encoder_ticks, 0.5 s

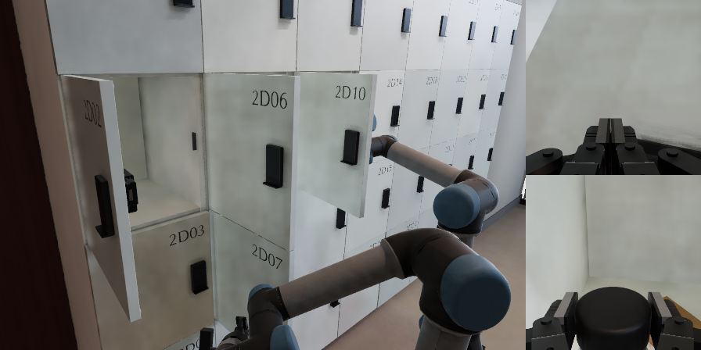R joints -184 -88 76 -155 -78 -3, 666 -112 635, 97 14 -21, 14 -99 0, 41. L joints -126 -95 118 -89 -152 26, 286 497 203, 60 -67 -43, 29 -32 90, 1. Camera -333 959 888, 73 -62 -30, -65 -76 0
-49,1047,2907,285,1160,2018,41,613,966,3394,1030,316,2346,1

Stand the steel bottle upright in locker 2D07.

-49,1054,2875,307,1160,2018,1,613,966,3394,1030,316,2346,0
